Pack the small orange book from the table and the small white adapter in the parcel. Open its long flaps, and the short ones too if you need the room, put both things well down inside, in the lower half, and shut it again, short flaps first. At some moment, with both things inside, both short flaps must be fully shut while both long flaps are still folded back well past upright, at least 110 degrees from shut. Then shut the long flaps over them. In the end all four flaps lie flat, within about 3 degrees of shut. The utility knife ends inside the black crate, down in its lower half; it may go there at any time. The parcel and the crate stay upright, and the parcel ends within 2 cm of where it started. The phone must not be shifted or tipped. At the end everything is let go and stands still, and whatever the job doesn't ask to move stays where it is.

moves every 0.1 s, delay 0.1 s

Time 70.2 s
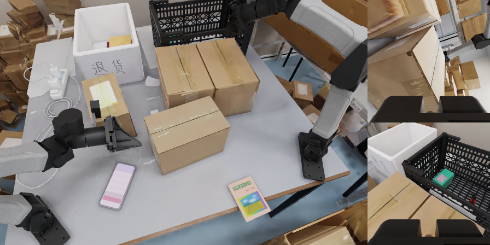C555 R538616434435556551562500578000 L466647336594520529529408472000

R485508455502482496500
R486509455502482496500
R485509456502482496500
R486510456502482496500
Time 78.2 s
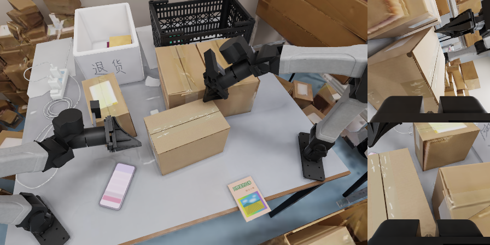C555 R517646377424565501495494600000 L466647336594520529529408472000

R507512487495498495500
R507512487495498495500
R507512487495497495500
R507512487496497495500
R507512487496497495500
R507512487495497495500
R507512487495497495500
R507512487496497495500
R507512487496497495500
R507512487495497495500
R507511485495497495500
R508511482495497495500
R508510481495497495500
R508509479495497495500
R508509481495497495500
R507509483495497496500
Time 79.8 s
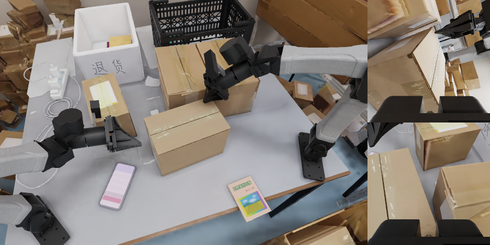C555 R517646376425566501496494600000 L466647336594520529529408472000

R507509484496497496500
R507509485496497496500
R507509486496497496500
R506509486496497496500
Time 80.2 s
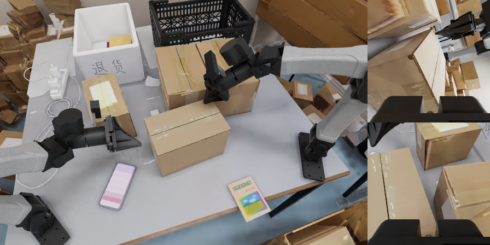C555 R517646375425566501496494600000 L466647336594520529529408472000

R506509486496497496500
R506509486495497496500
R506509486495497496500
R506509486495497496500
R506509486495497496500
R506509486496497496500
R506509486495497496500
R506509486495497496500
R506506486495497496500
R506502485495497496500
R505496485496497496500
R504490486496497497500
R494484478494496498500
R483478471493495499500
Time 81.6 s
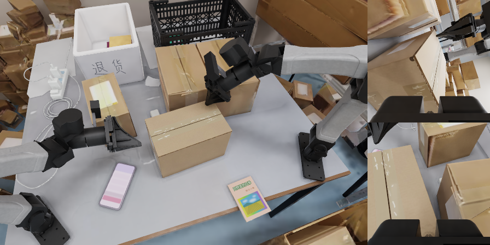C555 R519646373428569499495497600000 L466647336594520529529408472000

R482479475494495502500
R480479479491493504500
R481480484487491504500
R479481483483488505496
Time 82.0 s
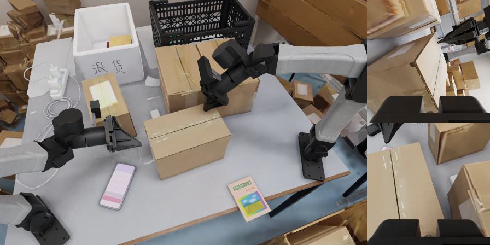C555 R517646366432573491491504600001 L466647336594520529529408472000

R479482483480486506500
R482484484478485505500
R482485483478484505500
R486485486484487506500
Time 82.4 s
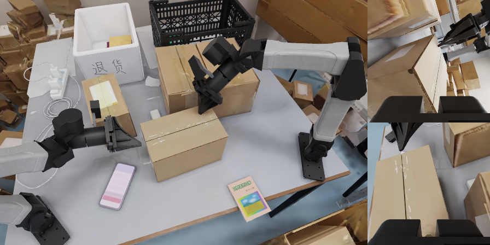C555 R512646363435570471482524596000 L466647336594520529529408472000

R490486490491491506500
R493491493496494505500
R494495496499495505500
R494498498500496505500
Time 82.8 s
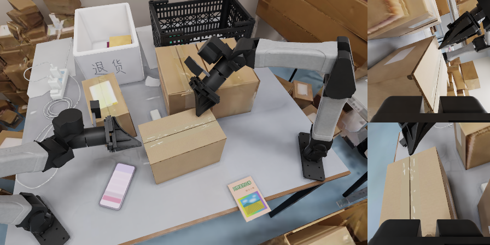C555 R510645361436565460477534591000 L466647336594520529529408472000

R495498498500496504500
R496501499501497503500
R497504500501497503500
R497507500501497503500
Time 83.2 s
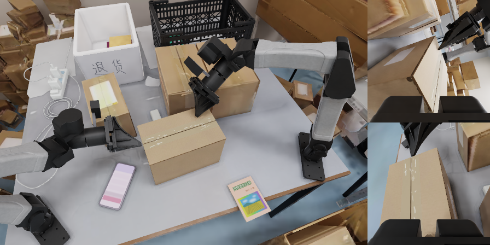C555 R510645360435563458475535590000 L466647336594520529529408472000

R499510500
R500510501
R500510502
R500509502
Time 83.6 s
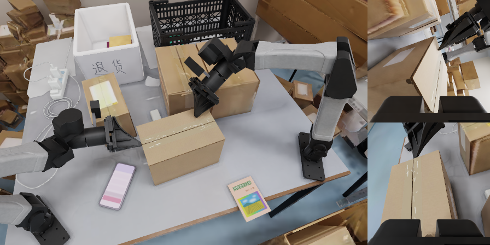C555 R509645360434561457473535590000 L466647336594520529529408472000

R500509502
R500509502
R500509502
R500509502
R500509502
R500509502
R500509502
R500509502
R500509502
R500510502
R500510502 L500502496500501500500
R500509502 L499505492500502500500
R500509502 L499505492
R500509502503499499500 L499507490
R500510502503499499500 L500508488499503500500
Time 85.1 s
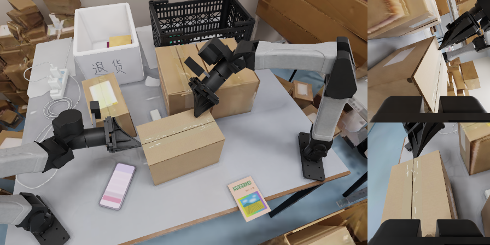C555 R509645360434561457473535590000 L466647336594520529528408472000

R500509502502499499500 L501507488499503500500
R500509502502499498500 L503508488
R500509502502499498500 L505508487
R500509502503499498500 L506509488
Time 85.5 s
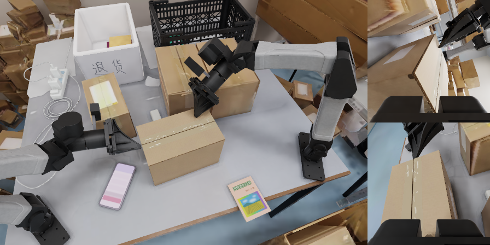C555 R509645359434561456473535590000 L466648334594519528527409470000

R500509502503499498500 L504509492
R500509502503499498500 L502509495
R500509502503499498500 L500509497
R500509502503499498500 L500509497
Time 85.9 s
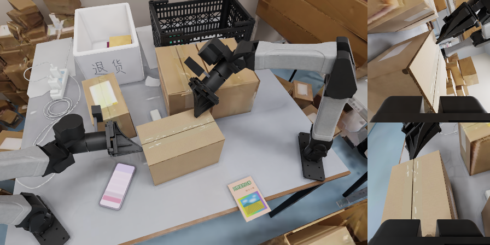C555 R509645359434561456473535590000 L467648332595518526526409469000

R500509502 L500509496
R500509502 L501509496
R500509501 L501507497
R500509501 L501505499
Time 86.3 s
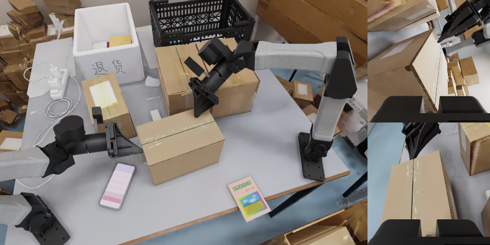C555 R509645359434561456473535590000 L467649331595519526527408470000

R500509502 L500503500
R500509501 L500502500
R500509502
R500509501
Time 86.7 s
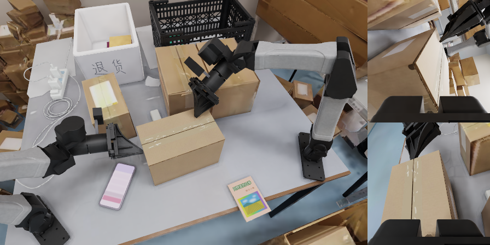C555 R509645359434561456472535590000 L467650331594520526528408471000

R500509501
R500509502
R500509502 L501500500
R500509501 L502500500
R500509502 L503499501
R500509502 L504498502
R500509502 L503497503
R500509501 L503496503
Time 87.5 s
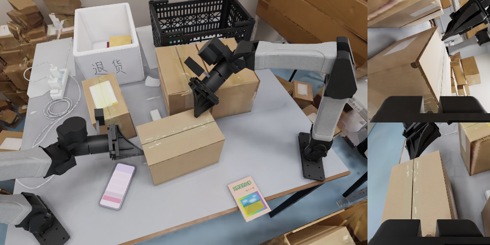C555 R509645359434561456472535590000 L468651331594521525528408472000

R500509502 L503493503
R500509502 L503491503
R500509502 L503489503
R500509502 L503486503
R500509502 L504482504
R500509501 L504475505504500497500
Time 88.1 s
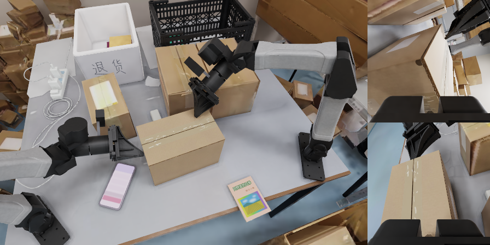C555 R509645359434561456472535590000 L468653330594524525530408475000

R500509502 L505469506505500496500
R500509502 L505466505506500495500
R500509502 L505465504506500495500
R500509501 L505463502505500496500
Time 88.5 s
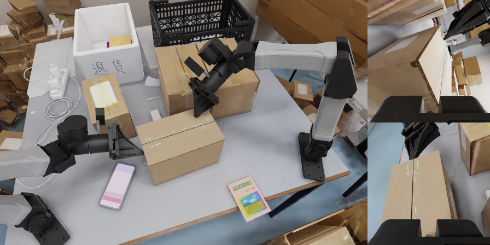C555 R509645359434561456472535590000 L468651330594524525530408475000

R500509502 L505460501505500496500
R500509502 L506458500506500495500
R500509502 L505464501506500495500
R500509502 L505470503505499495500
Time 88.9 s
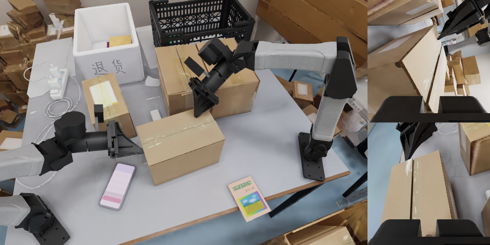C555 R509645359434561456472535590000 L469645329594524524530408474000

R500509502 L503478504504499496500
R500509502 L502480503503499497500
R500509502 L502480503504500497500
R500509502 L502480503504500497500
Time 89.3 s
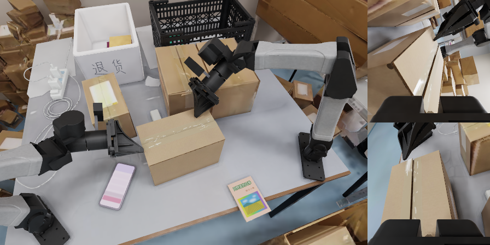C555 R509645359434561456472535590000 L469644329594524525530408474000

R500509502 L502481503504500496500
R500509502 L501488502503500498500
R500509502 L500496501
R500509502
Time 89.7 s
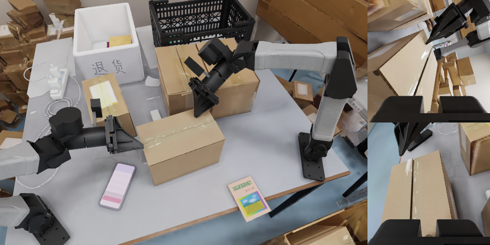C555 R509645359434561456472535590000 L470639330595520525527408471000

R500509502
R500509502
R500509502
R500509502 L494505500499500502500
R500509502 L488510500499500504500
R500509502 L487516500500500504500
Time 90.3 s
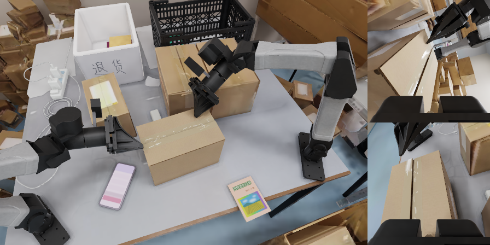C555 R509645359434561456472535590000 L469639330594522525529408472000

R500509502 L489519501501500503500
R500509502 L492521497499501503500
R500509502 L494526496498502503500
R500509502 L495527496498502503500
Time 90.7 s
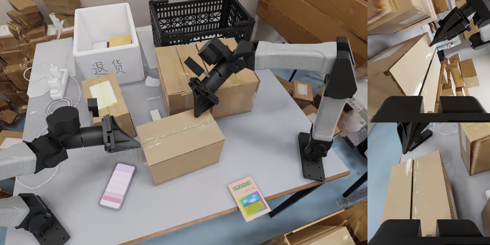C555 R509645359434561456472535590000 L467640331594522528530409471000

R500509502 L496529496497502503500
R500509502 L497532496496502504500
R500509502 L499531497496501504500
R500509502 L500529497496501504500
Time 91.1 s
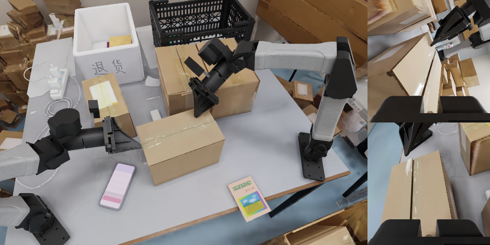C555 R509645359434561456472535590000 L468642331594521527529409470000

R500509502 L500527497496501504500
R500509502 L499526496496501504500
R500509502 L498524496496501504500
R500509502 L497523495496501504500
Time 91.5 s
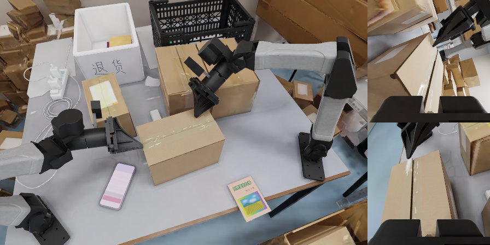C555 R509645359434561456472535590000 L468644332594521527529409470000

R500509502 L497522495496501504500
R500509502 L497522495496501504500
R500509502 L497522495496501504500
R500509502 L497519495497501503500
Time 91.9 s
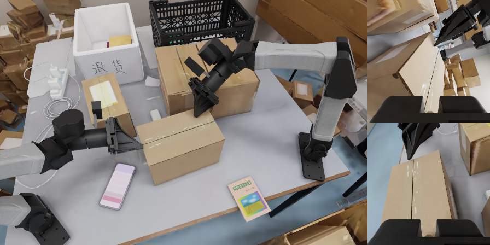C555 R509645359434561456472535590000 L468645332594521527529409470000

R500509502 L497518495497501504500
R500509502 L497518496496501504500
R500509502 L497517496496501504500
R500509502 L497517496496501504500
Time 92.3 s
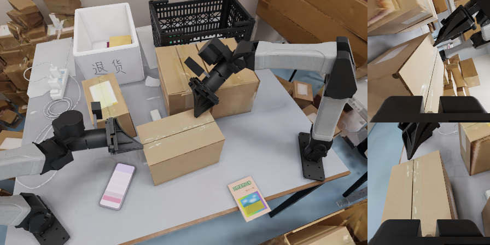C555 R509645359434561456472535590000 L468645332594520527528409469000

R500509502 L497517496496501504500
R500509502 L497517496496501504500
R500508502 L497517495496501504500
R500509502 L497517495496501504500
R500509502 L497516496496501504500
R500509502 L497516496496501504500
R500509502 L497516495496501504500
R500509502 L497517495496501504500
R500510502 L493511494497501501500
R500510502 L489506493498501499500
R500511502 L490506492497501499500
R500511502 L494501496
R500512502 L499490501504500495500
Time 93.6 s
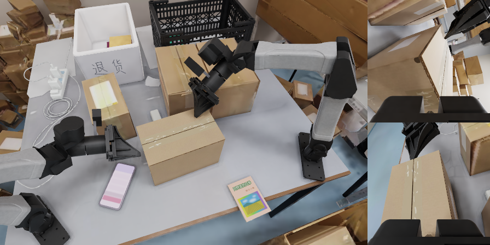C555 R509645359434561456472535590000 L466652329594525525531409474000

R500512502 L499491502504500495500
R500512502 L501493504503500496500
R500512502 L503493505502500496500
R500512502 L504493506502500496500
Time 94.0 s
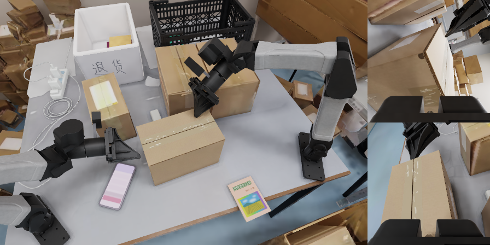C555 R509645359434561456472535590000 L465654329594524525530409473000

R500512502 L504493505502500496500
R500513502 L504493505502500496500
R500512502 L504490504502500496500
R500512502 L503488504503500496500
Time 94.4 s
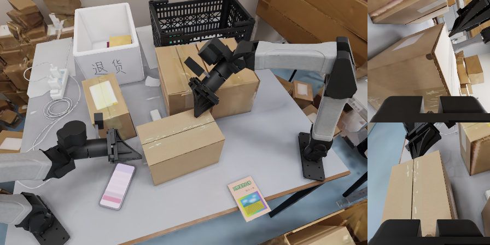C555 R509645359434561456472535590000 L466656329594524525530409473000

R500512502 L503485503503500496500
R500512502 L503485503503500496500
R500512502 L503485503503500496500
R500513502 L503485503503499496500
R500512502 L503486503503500496500
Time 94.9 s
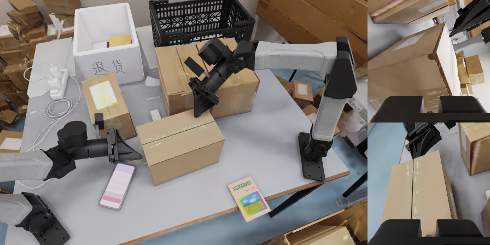C555 R509645359434561456472535590000 L466656330594523525530409473000

R500513502 L502487503502500497500
R500512502 L502489503501499497500
R500512502 L502489502
R500513502 L502491502
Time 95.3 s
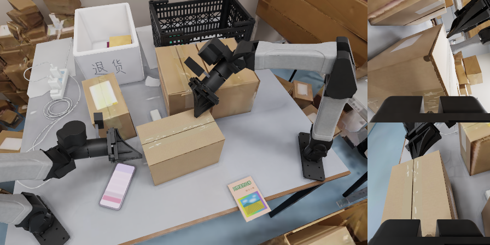C555 R509645359434561456472535590000 L466655330594522525529408472000

R500512502 L501493502
R500512502 L501495503
R500513502 L501496502
R500512502 L501497502
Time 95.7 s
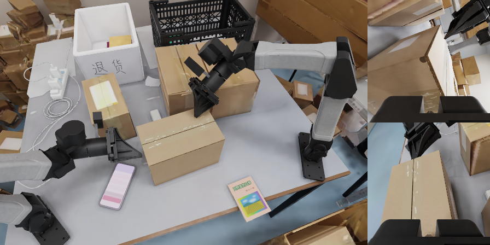C555 R509645359434561456472535590000 L466654330594521526528408472000

R500512502 L501498501
R500512502
R500513502
R500512502
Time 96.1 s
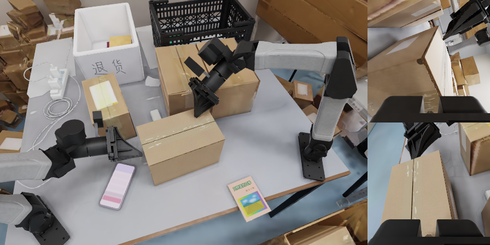C555 R509645359434561456472535590000 L467653330595520526527408471000

R500513502
R500512502 L502498502
R500512502 L505495503
R500512502 L506493503
R500512502 L507495502
R500512502 L504499501
R500513502 L504500501
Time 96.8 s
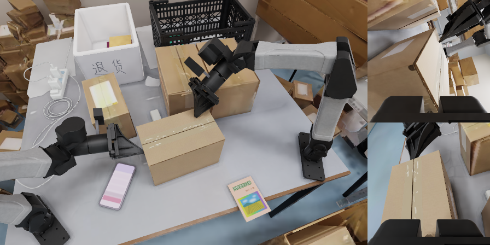C555 R509645359434560456472535590000 L468650331595519526526408471000

R500513502 L503500501
R500512502 L503500501
R500513502 L503500501
R500513502 L503500501
R500512502 L503500502
R500513502503500498500 L502500503
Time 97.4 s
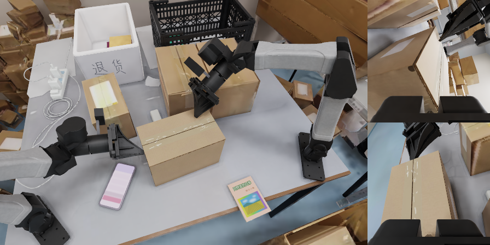C555 R509645359434560456472535589000 L468650330595520525527408471000

R500513503503500498500 L501500504
R500513503503500498500 L501500504
R500513503503500498500 L501500504
R500513503503500498500 L501500504
R500513503503500498500 L501500504
R500513503503500498500 L501498504
R500513503503500498500 L501496504
R500513503503500498500 L501493504
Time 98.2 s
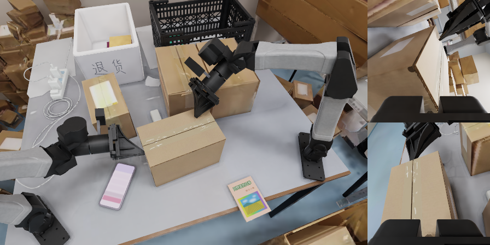C555 R509645359434560456472535589000 L469650330595520524527408471000

R500513503503500498500 L501491504
R500513503503500498500 L501488504
R500513503503500498500 L501485504503498499500
R500513503503500498500 L501481504503498498500
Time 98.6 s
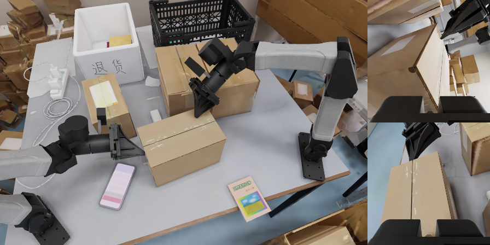C555 R509645359433560455472535589000 L469650330595523523529408474000

R499512503503500498500 L502477504504498497500
R500512503503500498500 L502472503505498496500
R499512503503500498500 L502467503506499496500
R499513503503500498500 L503462501506499495500
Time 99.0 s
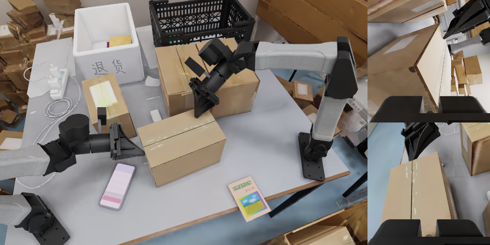C555 R509645359433560455471535589000 L469650329594526524532408476000

R499513503503500497500 L504460499506499494500
R500512504503500497500 L502472498505500495500
R500512504503500497500 L498492495
R500512504503500497500 L496506494
